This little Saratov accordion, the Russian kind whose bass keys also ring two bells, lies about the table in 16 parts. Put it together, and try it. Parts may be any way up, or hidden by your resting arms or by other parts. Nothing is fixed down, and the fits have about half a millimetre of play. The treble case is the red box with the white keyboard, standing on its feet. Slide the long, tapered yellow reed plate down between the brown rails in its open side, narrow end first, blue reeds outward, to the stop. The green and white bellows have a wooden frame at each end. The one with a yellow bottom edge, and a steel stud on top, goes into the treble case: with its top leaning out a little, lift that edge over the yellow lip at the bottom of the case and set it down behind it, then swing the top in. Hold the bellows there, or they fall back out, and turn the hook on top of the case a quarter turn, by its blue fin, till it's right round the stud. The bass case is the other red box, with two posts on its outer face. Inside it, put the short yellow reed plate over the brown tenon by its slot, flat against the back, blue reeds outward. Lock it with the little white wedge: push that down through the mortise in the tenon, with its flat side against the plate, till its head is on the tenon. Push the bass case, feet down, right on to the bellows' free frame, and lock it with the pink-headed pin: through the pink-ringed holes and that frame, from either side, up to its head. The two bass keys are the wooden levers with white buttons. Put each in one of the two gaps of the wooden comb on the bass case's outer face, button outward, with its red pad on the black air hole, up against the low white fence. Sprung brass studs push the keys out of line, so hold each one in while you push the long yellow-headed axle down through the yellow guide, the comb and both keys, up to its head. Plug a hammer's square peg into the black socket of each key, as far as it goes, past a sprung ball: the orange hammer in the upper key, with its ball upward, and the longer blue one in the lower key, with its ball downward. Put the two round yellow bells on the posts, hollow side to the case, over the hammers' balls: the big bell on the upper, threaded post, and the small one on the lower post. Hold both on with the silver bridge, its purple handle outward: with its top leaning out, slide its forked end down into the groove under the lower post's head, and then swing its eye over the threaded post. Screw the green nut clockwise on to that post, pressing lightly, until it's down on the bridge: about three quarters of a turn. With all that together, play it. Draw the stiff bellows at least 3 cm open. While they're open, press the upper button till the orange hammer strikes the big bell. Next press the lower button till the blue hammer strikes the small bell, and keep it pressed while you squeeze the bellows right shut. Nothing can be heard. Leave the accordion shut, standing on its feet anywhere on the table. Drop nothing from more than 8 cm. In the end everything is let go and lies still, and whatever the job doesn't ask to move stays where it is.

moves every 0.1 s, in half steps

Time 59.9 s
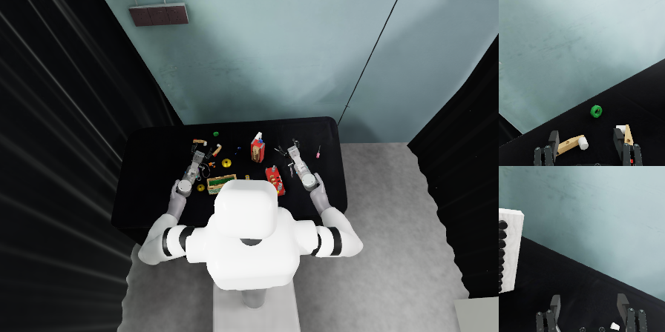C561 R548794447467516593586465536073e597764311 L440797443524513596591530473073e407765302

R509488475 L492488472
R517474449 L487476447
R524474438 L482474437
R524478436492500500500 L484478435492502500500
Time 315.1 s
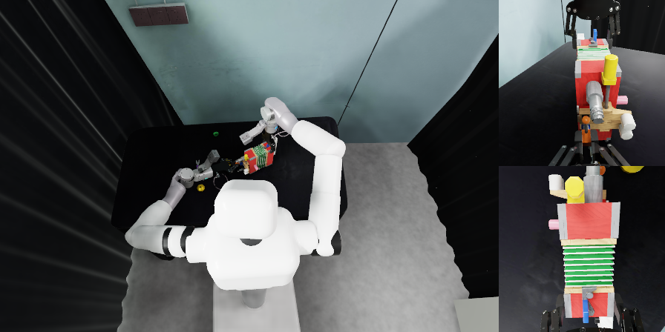C561 R523782432499600500451500587060e564689369 L484797417584531545548499412012e397754316

L498492500491500521490
L498492500491498521490
L500494500497500512490
L502494500
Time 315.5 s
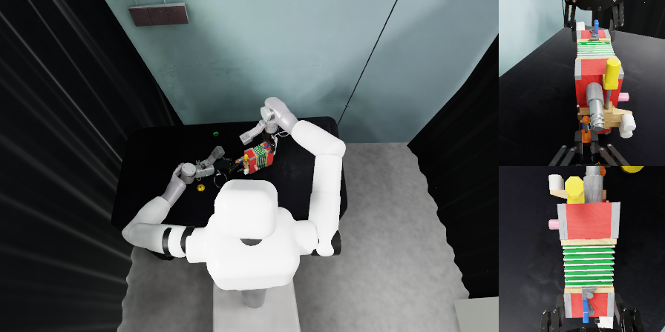C561 R523782432499600500451500587060e564689369 L484796417580542544548500412012e395752318

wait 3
L500500500
L504498502498500500490
L506498504
L510498503
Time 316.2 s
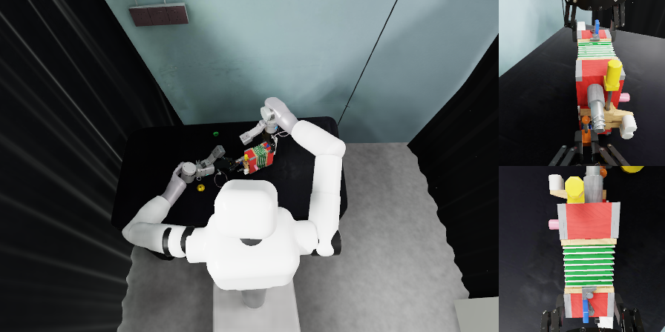C561 R523782432499600500451500587060e564689369 L485795417579542544548500412012e395752318

L510500503
L508502506
L510500507
L512500507
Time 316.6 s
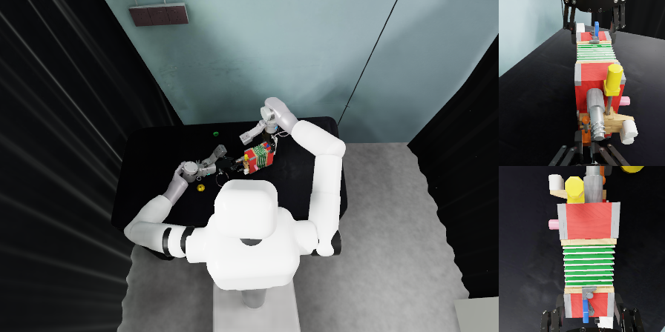C561 R523782432499600500451500587060e564689369 L487795418580542543548500412012e396752319

L512500507
L510500507
L510500505
L508500506
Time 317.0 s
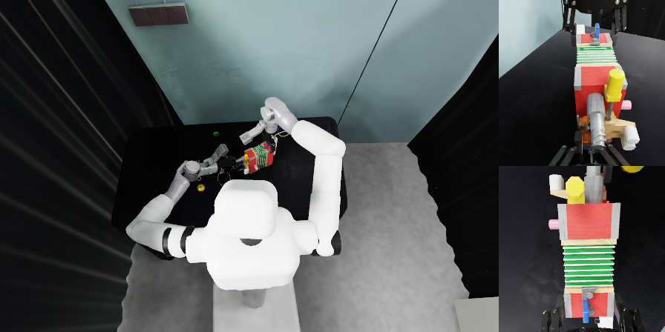C561 R523782432499600500451500587060e564689369 L488795419580542543548500412012e398753321

L510500505
L506500504
hold
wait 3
L502500502500500498514
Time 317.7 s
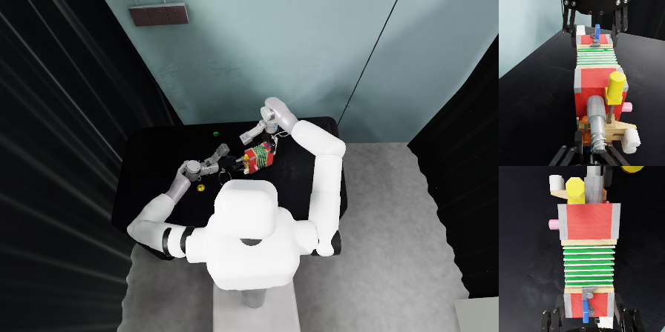C561 R524782432499600500452500587060e564689369 L489796420580542543548500412013e398754321

hold
hold
L500498498500500500492
L500500498500500500491
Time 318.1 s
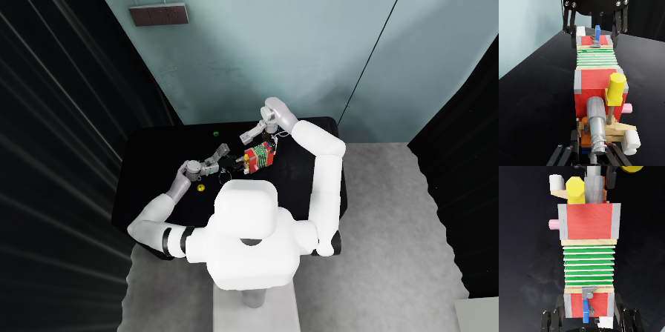C561 R524782432499600500452500587060e564689369 L490795420580542543548500412019e398754321

L500500500500500500494
hold
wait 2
L475488487502498504500
L450476475502496508500
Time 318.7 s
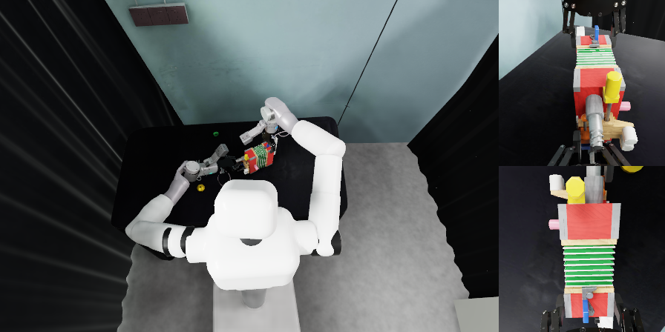C561 R524782432499600500452500587060e564689369 L487794418579543544549501413016e396752319

L453478477502496506500
L475488487505490516538
L488496493508482528538
L493488488512484531526
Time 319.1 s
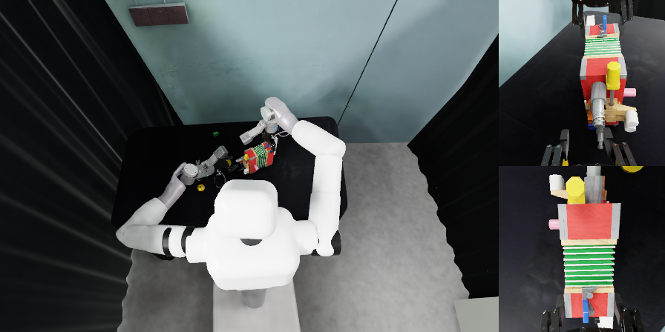C561 R524782432499600500452500587060e564689369 L480792416567552554556513418050e391749315

L491490487512486531507
L489490485510490533500
L487488483510492535500
L483482485512496535500
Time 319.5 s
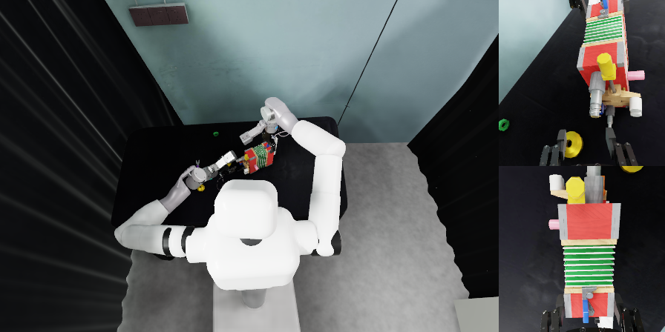C561 R524782432499600500452500587060e564689369 L476790414547562563557534425053e390747314

L481480483510500535500
L475478481510504537500
L473476482510506537500
L469478478506510536500
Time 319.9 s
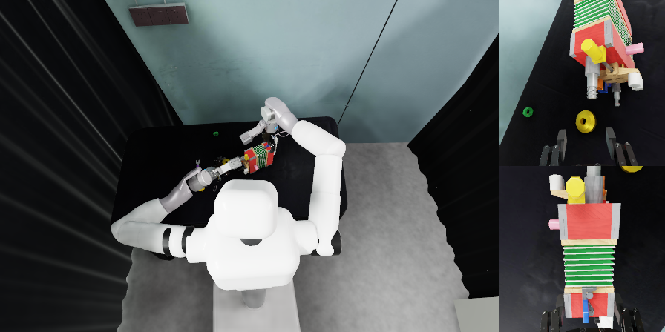C561 R524782432499600500452500587060e564689369 L470787410531569566543552426053e387742317

L467478478504514536500
L463478478504514536500
L463478476502516536500
L463482476498518536500
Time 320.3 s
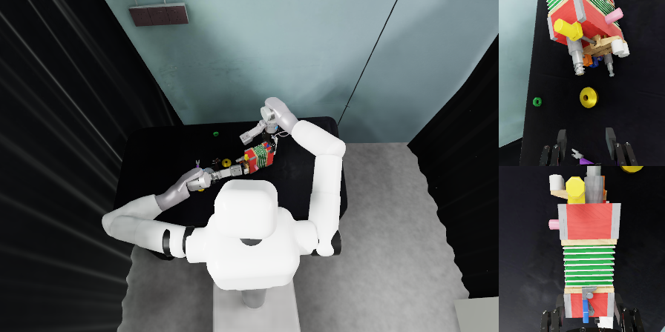C561 R524782432499600500452500587060e564689369 L464784405521574564522560423053e384733320

L461482480496518534500
L463484480492518533500
L463488482490516533500
L467490486486516531500
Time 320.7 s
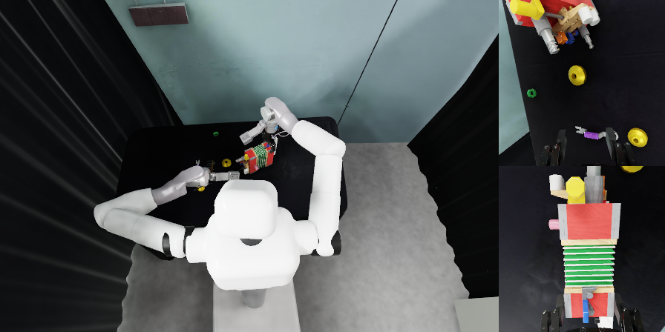C561 R524782432499600500452500587060e564689369 L455782399508583555495555417053e381721324

L471494486482516531500
L475496491482514529500
L479498491477512525500
L482500495473510524500
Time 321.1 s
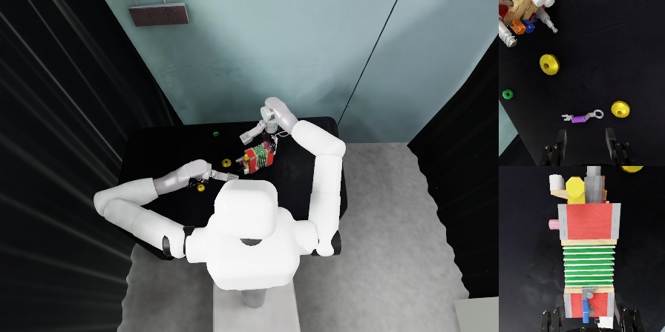C561 R524782432499600500452500587060e564689369 L450783395495592539477537410053e384713332

L484500499473508524500
L486502499471506524500
L488504499471506522500e544430564
L486504501471504520500
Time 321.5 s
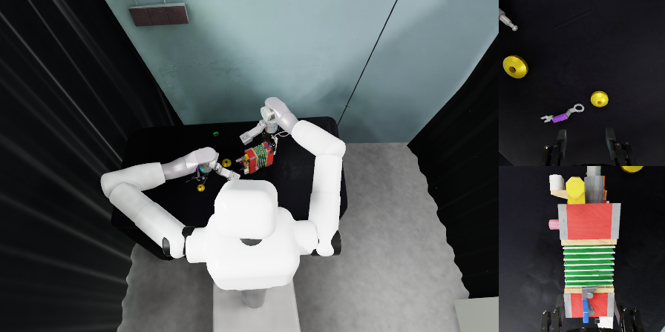C561 R524782432499600500452500587060e564689369 L447785393482597517469511406053e390704344

L482504503473502520500
L478530499485502513500
L472552496498502506500
L473564484e496502496
